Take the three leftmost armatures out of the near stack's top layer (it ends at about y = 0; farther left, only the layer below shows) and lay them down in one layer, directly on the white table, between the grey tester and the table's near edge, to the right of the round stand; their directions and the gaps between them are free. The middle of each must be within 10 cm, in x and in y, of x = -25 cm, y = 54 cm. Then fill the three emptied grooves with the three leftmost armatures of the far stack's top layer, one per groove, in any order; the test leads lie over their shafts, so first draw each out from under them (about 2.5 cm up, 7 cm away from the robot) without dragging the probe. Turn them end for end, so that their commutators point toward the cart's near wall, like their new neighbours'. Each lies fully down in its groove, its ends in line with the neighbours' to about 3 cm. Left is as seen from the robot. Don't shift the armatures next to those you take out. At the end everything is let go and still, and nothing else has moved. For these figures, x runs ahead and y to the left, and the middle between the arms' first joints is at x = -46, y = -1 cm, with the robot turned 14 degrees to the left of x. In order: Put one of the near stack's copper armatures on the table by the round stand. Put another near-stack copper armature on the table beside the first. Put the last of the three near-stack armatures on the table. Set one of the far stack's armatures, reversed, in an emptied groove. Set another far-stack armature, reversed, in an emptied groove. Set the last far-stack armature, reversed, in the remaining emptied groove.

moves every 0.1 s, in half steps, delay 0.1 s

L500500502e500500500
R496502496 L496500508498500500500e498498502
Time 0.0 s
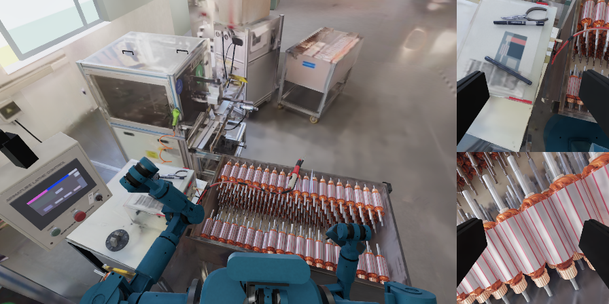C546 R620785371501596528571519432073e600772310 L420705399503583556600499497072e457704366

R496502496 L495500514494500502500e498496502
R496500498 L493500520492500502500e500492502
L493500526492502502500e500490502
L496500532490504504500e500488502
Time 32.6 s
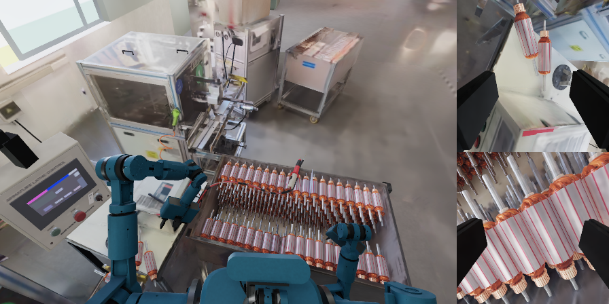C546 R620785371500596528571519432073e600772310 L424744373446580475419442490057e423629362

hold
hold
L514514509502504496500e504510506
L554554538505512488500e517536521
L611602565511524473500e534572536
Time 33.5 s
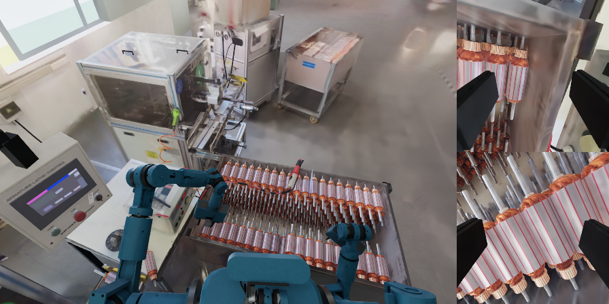C546 R620785371500596528571519432073e600772310 L477780392482598499402482512057e435656371

L692578489506518456500e538600508
L687556473504512456500e538600498
L769550471507510434500e551636488
L778536445501506430500e557648475
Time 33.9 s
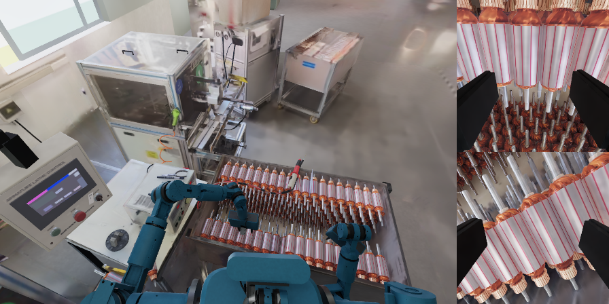C546 R620785371500596528571519432073e600772310 L530795389526596506406524524057e445682372

L722510456499500440500e547622468
L655498467498496456500e535592470
L585496480499496476500e519554479
L532498491500498492500e508520492
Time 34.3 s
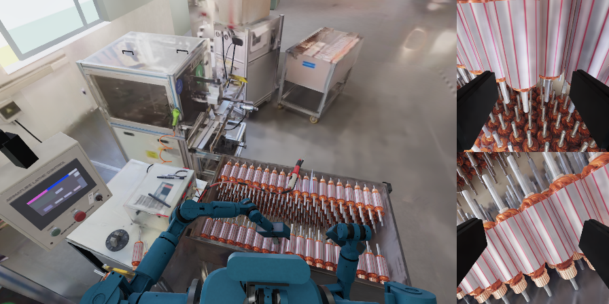C546 R620785371500596528571519432073e600772310 L563796383555584506418552523057e453702368

L506500496
hold
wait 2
L504506500
L510514500
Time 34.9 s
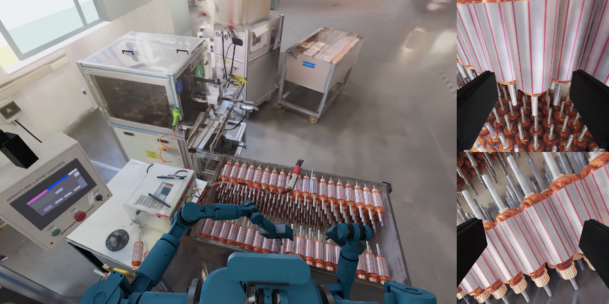C546 R620785371500596528571519432073e600772310 L566796382556582506419554523057e454705367

L514520497
L514524495
L510518496
L508514496
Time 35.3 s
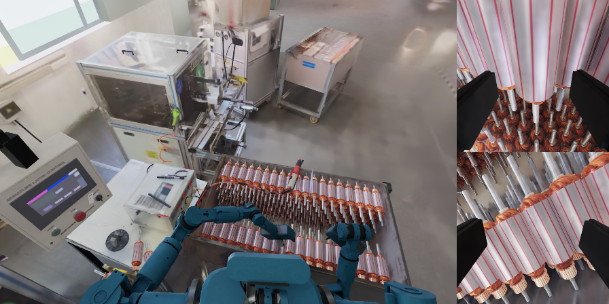C546 R620785371500596528571519432073e600772310 L568800382557582506419554523057e457709364

L510516496
L510516496
L508514496
L508510498
